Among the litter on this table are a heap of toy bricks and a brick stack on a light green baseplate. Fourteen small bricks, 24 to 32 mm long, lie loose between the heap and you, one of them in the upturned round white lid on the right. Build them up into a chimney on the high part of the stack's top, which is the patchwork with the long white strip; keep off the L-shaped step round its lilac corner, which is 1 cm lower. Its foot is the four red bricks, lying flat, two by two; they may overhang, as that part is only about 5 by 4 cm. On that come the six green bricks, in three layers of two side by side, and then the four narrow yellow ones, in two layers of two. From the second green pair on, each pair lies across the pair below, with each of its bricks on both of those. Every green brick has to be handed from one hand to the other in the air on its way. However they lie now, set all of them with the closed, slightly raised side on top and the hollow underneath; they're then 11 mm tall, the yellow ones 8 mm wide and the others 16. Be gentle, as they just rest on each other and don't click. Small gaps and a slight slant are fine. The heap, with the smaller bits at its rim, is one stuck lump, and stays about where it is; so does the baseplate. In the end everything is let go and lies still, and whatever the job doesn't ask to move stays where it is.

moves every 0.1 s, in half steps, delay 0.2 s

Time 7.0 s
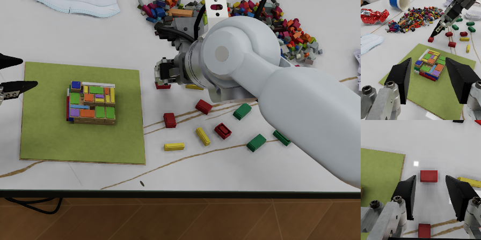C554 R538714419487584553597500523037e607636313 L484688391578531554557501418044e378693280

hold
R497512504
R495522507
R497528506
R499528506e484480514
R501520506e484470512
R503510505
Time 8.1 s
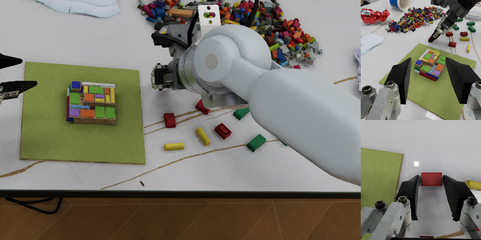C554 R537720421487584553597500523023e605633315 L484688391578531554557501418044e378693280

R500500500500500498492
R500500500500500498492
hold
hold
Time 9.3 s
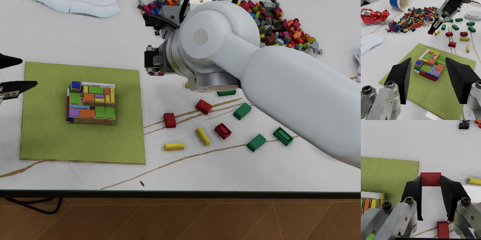C554 R527708415493585553599500514023e600625317 L484688391578531554557501418044e378693280

R443504472500508500490
R466518483500504500490
R491516495
R495510495
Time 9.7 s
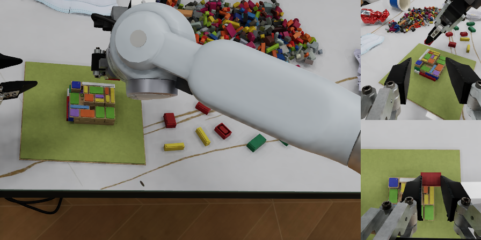C554 R514706410495584554600500508023e593622322 L484688391578531554557501418044e378693280

hold
hold
hold
hold
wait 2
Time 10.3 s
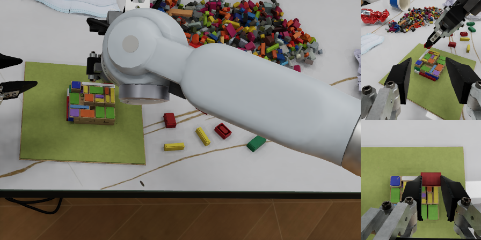C554 R513707409496584554600500508023e592623323 L485688391578531554557501418044e378693280

hold
R502514498500500500508
R502530498
R501528496
R501518496
R500504500
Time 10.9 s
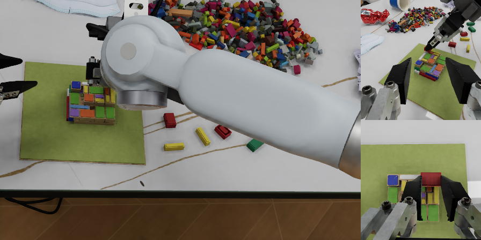C554 R514711408496584553600500508023e592624323 L485688391578531554557501418044e378693280

hold
Re502510502
Re502510502
R500500500500502500514
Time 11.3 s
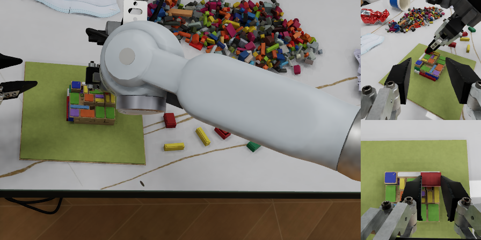C554 R514712409496584554600500508023e592625323 L485688391578531554557501418044e378693280

R500498500500502500509
R498498500500500500506
hold
hold
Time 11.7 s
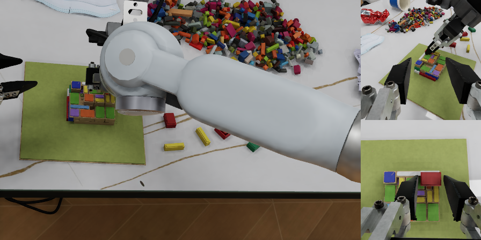C554 R514712408496584554600500507032e593625324 L485688391578531554557501418044e378693280

hold
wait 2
R500490498
R501478496
R519462495500512500500
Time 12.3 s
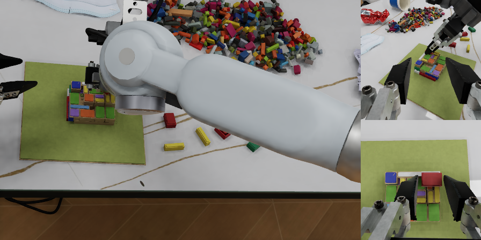C554 R514712408496584553600500507032e593625323 L485688391578531554557501418044e378693280

R539450495500524500500
R577468498502536500500e529516482
R609492503502544500500e541534477
R623522501500546502505
